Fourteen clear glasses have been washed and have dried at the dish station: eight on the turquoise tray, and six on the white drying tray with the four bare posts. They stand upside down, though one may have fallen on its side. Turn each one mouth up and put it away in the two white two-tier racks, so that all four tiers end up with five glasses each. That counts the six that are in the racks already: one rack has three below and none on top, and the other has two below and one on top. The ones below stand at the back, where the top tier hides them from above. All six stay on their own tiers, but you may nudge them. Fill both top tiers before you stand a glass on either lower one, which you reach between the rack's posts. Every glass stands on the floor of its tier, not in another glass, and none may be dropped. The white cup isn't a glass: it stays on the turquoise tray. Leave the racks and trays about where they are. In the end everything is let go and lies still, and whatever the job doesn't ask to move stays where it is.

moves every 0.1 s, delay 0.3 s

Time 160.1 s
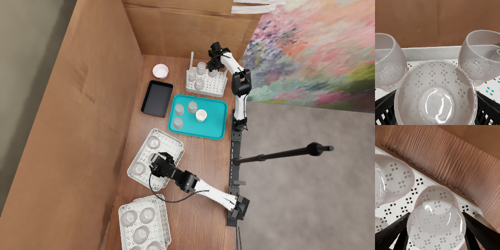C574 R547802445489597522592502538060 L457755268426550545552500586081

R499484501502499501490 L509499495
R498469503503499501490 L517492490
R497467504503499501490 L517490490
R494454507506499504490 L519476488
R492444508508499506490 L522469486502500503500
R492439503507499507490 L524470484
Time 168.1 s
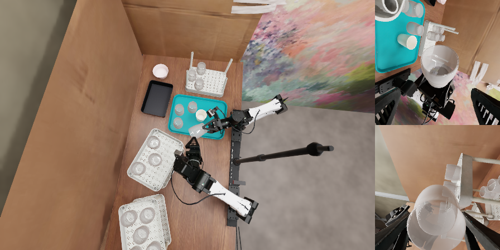C574 R519745315404485474482598511060 L512738288510546588482414547090

L500498509501502501500
L499496518502504502500
L500506526500505501500
L498515530499503498500
L499519531
L500521530498499497500
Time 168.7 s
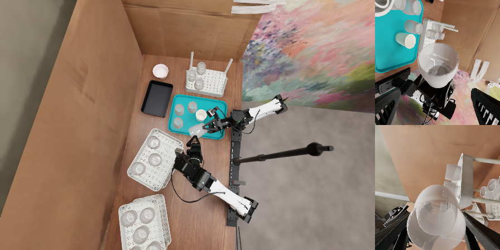C574 R519745315405485474482598511060 L513738291512546588485413547090

L501522525497498496500
L499521522496498496500
L497514512497498496500
L495508506498498498500
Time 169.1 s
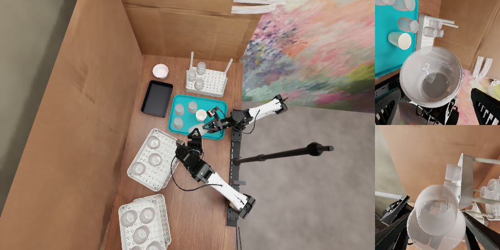C574 R519745315405485474482598511060 L515742301515544588488412546090

L494505502499498498488
L495505502499498499488
L495505502499498499493
L496505502
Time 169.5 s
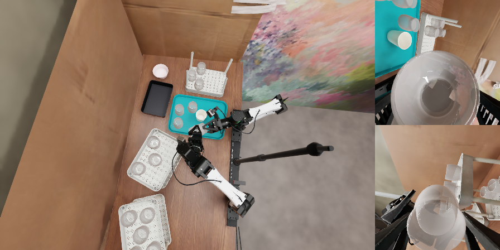C574 R519745315405485474482598511060 L515744304516546588486413548087

L496505501
L497505501
L498504501499500499474
L498504501499500499474
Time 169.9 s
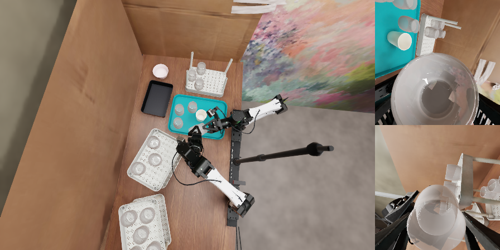C574 R519745315405485474482598511060 L515744305515546588486413548078

L499503501499500499483
L499503501499500499483
L499502501499500499483
R501499500500500500523
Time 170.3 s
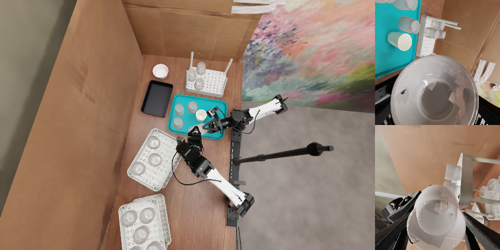C574 R519745315404486474482598511060 L515745305515546588485413548070

R501498500500500500523
R500499500500500500516
L501492499
L501491499502501502490
L501491499502501502490
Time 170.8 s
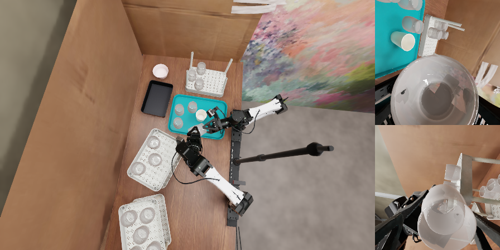C574 R518745315404486474483598511082 L514747305515548587483415550070

R507503502 L492486495504501503490
R513508504501500499500 L483481491505502504490
R523511507503500498500 L478482483502500511490
R527516508505500496500 L474485475500498517490
R514513511509502492500 L481486470498499522490
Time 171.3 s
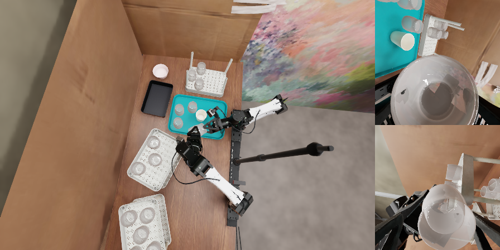C574 R520744316405484474481598510082 L514746305516548587483415550070

R497508514513504488500 L488483470498501525490
R485514516515504483500 L493483469498502526490
R479524514516503480500 L495481468498502526490
R479533513515501477500 L497480465497502526490
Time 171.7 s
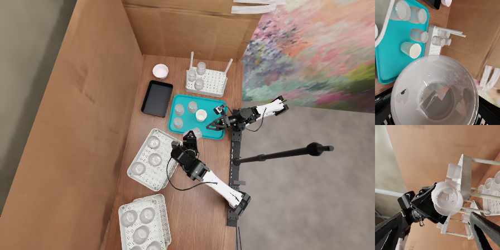C574 R529743320404487475482597514082 L507747298509554584490417554070

R480534515514500477500 L498485465496503524490
R482533520513500477500 L497490465494503523490
R483532522512499477500 L496493465493503523490
R485532526511499476500 L495493464493503522490
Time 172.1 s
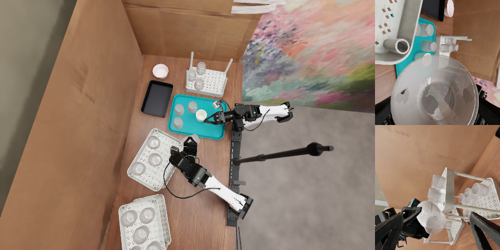C574 R523744327402508483503595530082 L504746289498560580507420560070

R486532529510499476500 L495492463493503522490
R489531532508498477500 L495490464493503522490
R491530534508498478500 L495490465493503522490
R495524524506497484500 L498490473495503517490
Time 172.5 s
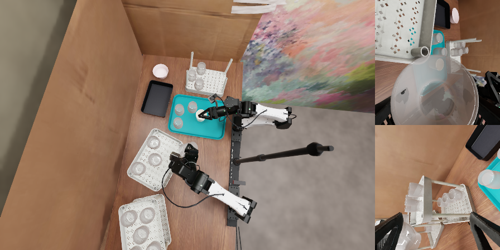C574 R518750337406533490527588540082 L501746279488565575523429566070

R497524525505496484500 L498491474495503516490
R500523530505497483500 L498491473495503516490
R499524530504498484500 L498491474496503515490
R501526531505497484500 L499490474495503515490
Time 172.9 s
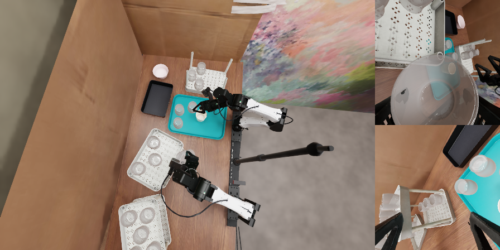C574 R513756349415553495546577545082 L498745270478568570535439571070

R504525534505498483500 L499490475495503515490
R504525538506498482500 L499490474495503515490
R506527539506497481500 L498490473495502516490
R509527540506497480500 L497489473495503516490
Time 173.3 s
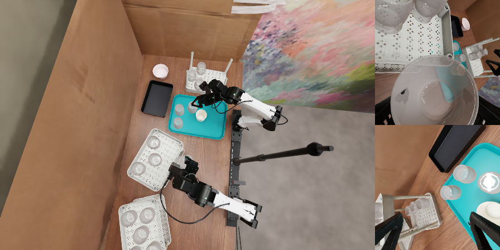C574 R512759360424565499557567549082 L496744263471569566543448573070

R510527539506497481500 L497489475495503516490
R512526540506496481500 L496488475495503517490
R514527540505496479500 L497488475495503518490
R514527538505496480500 L497487476495503517490
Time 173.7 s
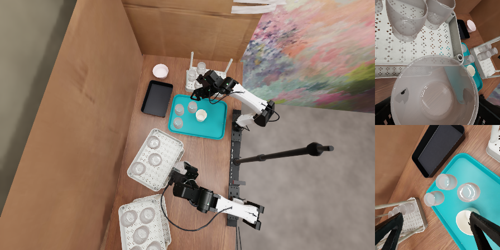C574 R512762373436576502565554553082 L493743255463569563550458576070

R515527538505496480500 L499488476494503517490
R519527539504496479500 L499488476494503517490
R519527537503496480500 L499489477494503516490
R520529537503496479500 L499489478494503516490
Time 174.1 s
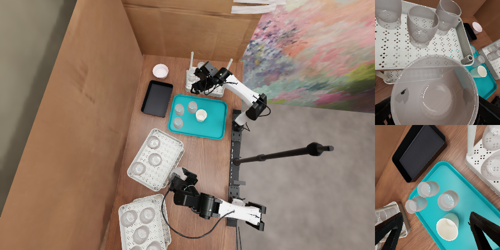C574 R513766386448586505571539559082 L491741248455567559556469577070

R521530537503495478500 L498491480493503515490
R520529533502496479500 L499492483494503514490
R520531530501497480500 L497492485494503513490
R519530526500498482500 L496493486495503512490
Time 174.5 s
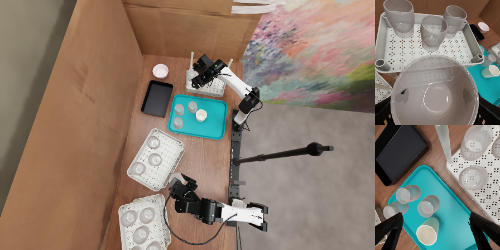C574 R516770398462592509574524563082 L488740241448564556561482577070

R519529523499499484500 L496493488495502511490
R518528518499500485500 L497494489496502510490
R517525512498500487500 L499494492497501508490
R514525506497500490500 L497494494498501506490
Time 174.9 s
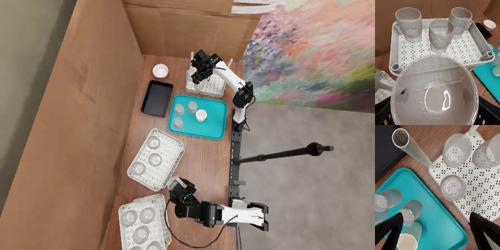C574 R518775409475596513574510567082 L486739237443562554563492577070

R512526502496501491500 L496494497499500505490
R510526500495501493500 L494494498500500504490
R510529499494502493500 L492495499500499504490
R511531497494502492500 L490495499500499503490
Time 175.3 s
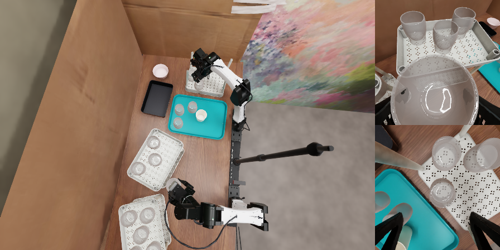C574 R519778414481597515573504568082 L484739235441561552565497576070

R512533496493502492500 L489494499500499503490
R513534495492502492500 L490492499500499504490
R514533493492502491500 L493489500501499505490
R514531492492502491500 L496486500501500505490
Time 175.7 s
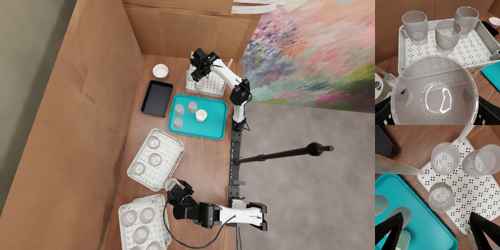C574 R518778416480596517573503568082 L482740235441562551564498577070

R515529492492502492500 L498487500501500505490
R514529492492502492500 L498487500501500504490
R514529491492502492500 L499488500501500504490
R514528491492502492500 L499488500501500504490
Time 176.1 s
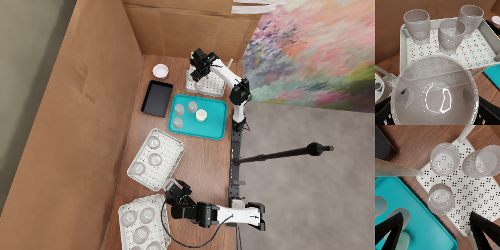C574 R517780416480597517573503568082 L480741235440562550564498577070

R512523493494502493500 L500490500501500504490
R509513496496501495500 L500492500501500503490
R506505497498501498500 L501494500
R503502499 L502494500
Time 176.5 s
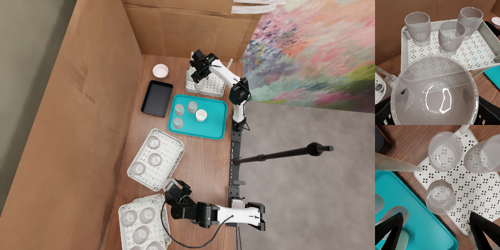C574 R519785415484598513573503568082 L480740235439561551564499577070

L502495500
L502495501
R499498500 L502496501
L502497501
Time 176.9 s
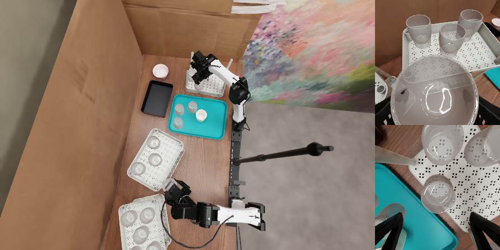C574 R521788414488599510574502567082 L480739235439561551564500577070

L501497500
L501498500
R499498500
hold
hold
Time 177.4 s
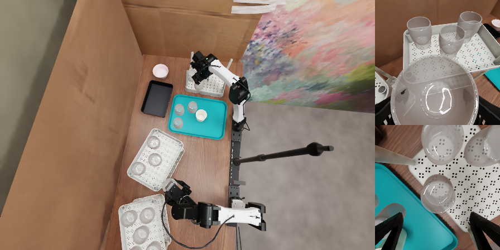C574 R521788414488599510574502567082 L480738235438560551563500577070

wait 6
R499505500 L491501505
R498511501500500500500 L482502510500501500490
R499516501 L470505516
R500517500 L462515521499502497490
R500515499 L467521517498501495490
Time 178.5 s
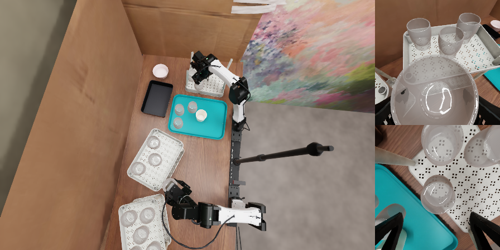C574 R521788415487599511574502567082 L479737235437558551564501577070

R500516499 L466524516497500495490
R500518499 L465522516497499497490
R500517499498499498500 L468519514498499498490
R500517499498499498500 L477534507497499495490
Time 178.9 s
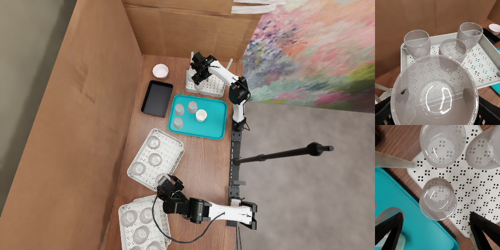C574 R520791415486598512574502567082 L470738241439558554567500575070

R500518499 L483545501497498494490
R500520499498499497500 L487553498497499493490
R500522499497499497500 L493558495497499491490
R500524500498499498500 L496554492497499492490
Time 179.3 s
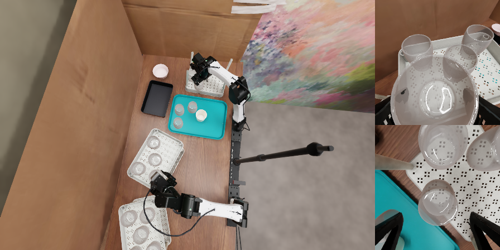C574 R520793416486598512574502567082 L462741245439557555567501574070

R500524499498499498500 L498541495497499495490
R500524499498500497500 L499531496497499497490
R500517499498500498500 L499521497498499498490
R501513498 L499516498498499498490
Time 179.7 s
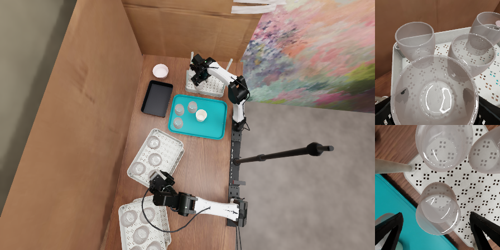C574 R519797416486598512574502567082 L459751245440559555567500574070

R501510498498499498485 L500514498498499497490
R501510498498499498485 L501515498497499497490
R501510498499499498493 L501515497497499497490
R501510498 L501515496497499497490
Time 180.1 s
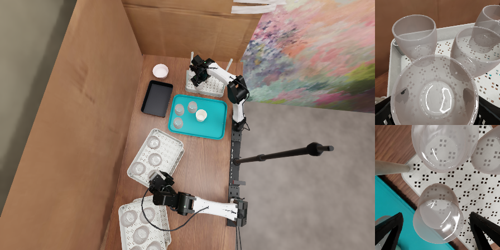C574 R519799417486598512574503567078 L458753245440558555567500574070

R501510498 L501515496497499497490
R501508498 L501515497497499497490
R500506499499499499473 L501514497498499497514
R500503500500499499473 L500512497498499497510
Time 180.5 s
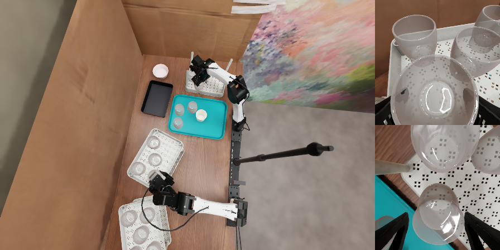C574 R519800416486598512574503567068 L458753245440558555567500574070

R500502500500500499484 L500508498499500498507
R500502500500500500484 L500508499
R500501500500500500483 L500508499
L500507499
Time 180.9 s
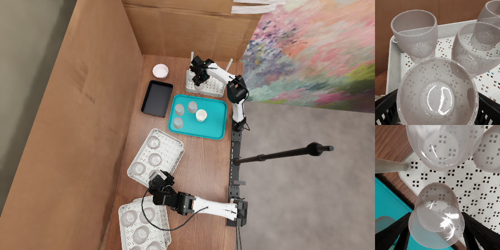C574 R520801416487599511574502567058 L459755245440559554567500574081

R498486502501500501490 L505492494500500500500
R497470504502500502490 L510478488500501502500
R495455501502500504490 L514470484501501504500
R490442501503499509490 L516458484502501507500
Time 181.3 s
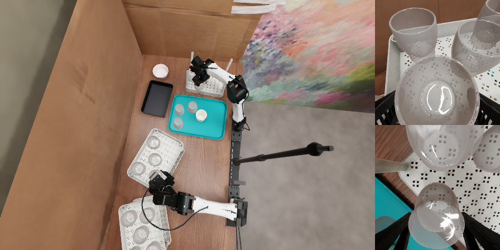C574 R520801416487599511574502567058 L459756245441560554567500574080

R486438502505499512490 L517454488503502508500
R486445486503499518490 L522460494506500501511
R485452472502500523490 L526467498509498494511
R488457471502500522490 L521473501509498494506
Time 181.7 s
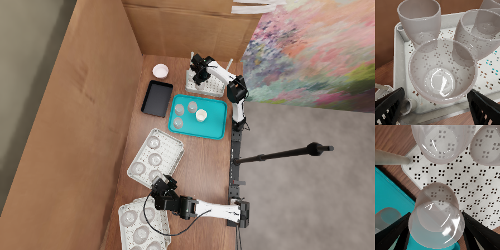C574 R521795415490599507574503567058 L463753239442563552566499575080

R487456465501500522490 L518474506510498494500
R483458462502499523490 L520477511511498493500
R482460458501498522490 L520478514511498492500
R482457455501497524490 L521478517511498491500
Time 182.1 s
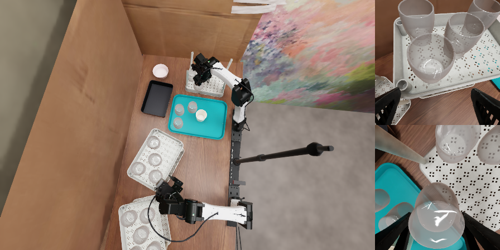C574 R519788410476597508573513567058 L471749238447566553564491576090

R482457455501498525490 L522478521511498490500
R485459456501498523490 L520479522511499491500
R486460454500498523490 L517481523511499490500
R486462453500497523490 L516483523510498488500
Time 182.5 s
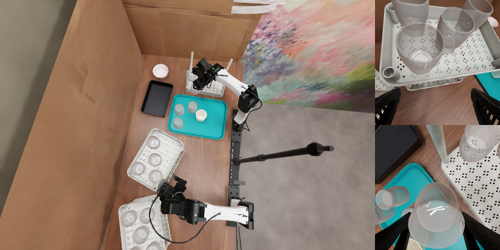C574 R515783399460591509569524568058 L477749240454569556560478577090

R488463453499497523490 L514487524510498488500
R489463452499497523490 L513489525510498487500
R490464451499496523490 L513491526510499485500
R491465452498496522490 L512490526510499485500
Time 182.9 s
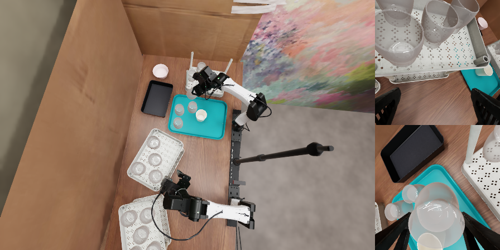C574 R512777386444582509562534571058 L484746245461571559555466576090

R493465452498496522490 L513488529510499485500
R495465452499497523490 L515488531510499483500
R497468459499498520490 L513488528510499486500
R499468461498497519490 L512488527510499485500
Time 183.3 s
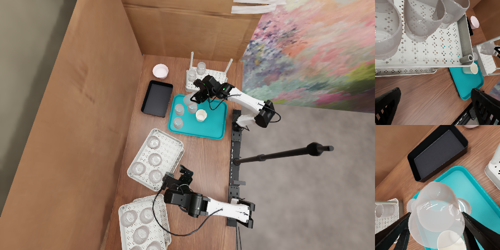C574 R509772373429570508551544574058 L489745251471572563547453575090

R499468462498497520490 L514488528510499484500
R501470465498497519490 L512488527509500485500
R503467463497496520490 L513488528509500484500
R504466462497495521490 L514487528509499482500
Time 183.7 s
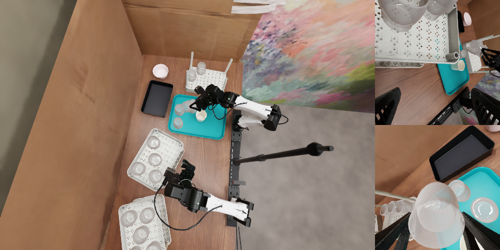C574 R507768359417556503539552576058 L493743258481571567539442572090

R504468466497496519490 L512488526509499484500
R507467466496496520490 L513488526509499483500
R508466466496495522490 L515487527509500482500
R509468473496496518490 L513488523508500484500
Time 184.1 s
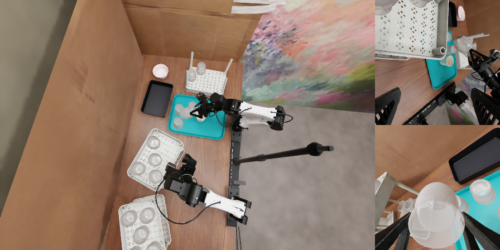C574 R506764346409541496523559577058 L498741265491570571529433569090

R511467472495496519490 L513488524508500483500
R512465469495495522490 L515487525509500481500
R512468475496496518490 L513488522508500484500
R515468478496497518490 L513488521507500482500
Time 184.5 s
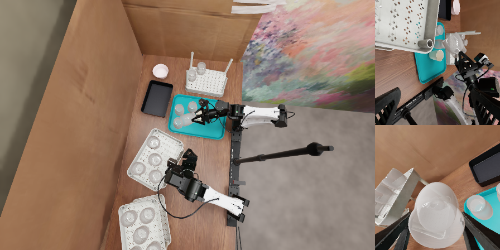C574 R507760335404525488507564577058 L502739271501566575518426565090

R516467479496497521490 L513488520507499481500
R515469483496497518490 L510490518506499484500
R516472487496498516490 L510492519505499485500
R516473488496499516490 L509494520505500486500
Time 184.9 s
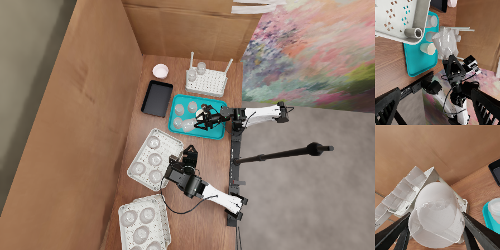C574 R510755325402509480490565575058 L506737276510562578506421561090

R518471487496498517490 L508494520505500486500
R515473493497499515490 L506495517504500488500
R514475496497500513490 L504498516503500491500
R514476497497500511490 L503499515503500494500
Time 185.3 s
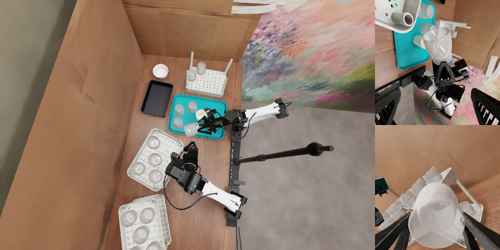C574 R513752318403495474477565573058 L509736280517558580495420559090

R514476497497500511490 L503501514502501495500
R514475498497500512490 L504504512501501495500
R513476498497500511490 L504503512501501496500
R513477498497499511490 L503504511501501496500
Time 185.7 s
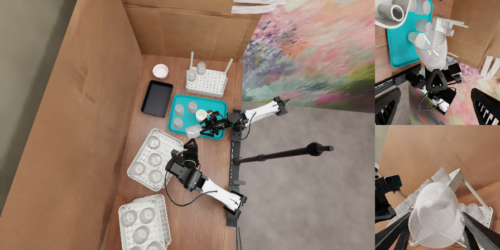C574 R516751315405487472471564571058 L509735284519555581490419558090

R513477499497499510490 L504503510501501496500
R511478500497500509490 L503503507501500497500
R510479501498500508490 L503502506500500497500
R508479503498501507490 L504499504500500497500
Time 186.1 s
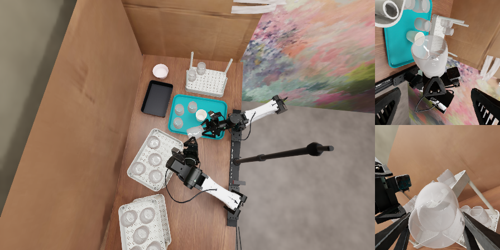C574 R518750313406482471467563570058 L510736287520555581490419557090

R508480503498501507490 L504496503
R508480503498500507490 L504496503
R508480502498500507490 L503496503
R507482502498500506490 L503496502
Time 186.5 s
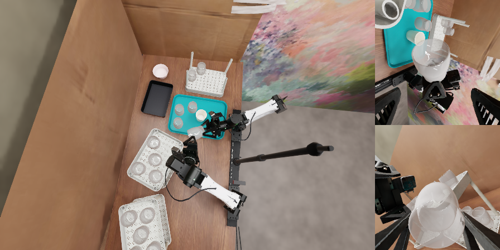C574 R518749313406480471466563570058 L510738288520555581488419557090

R504488501499500504490 L502496501
R502491500 L501496501
R501493500 L501496501
R501494500 L501497501
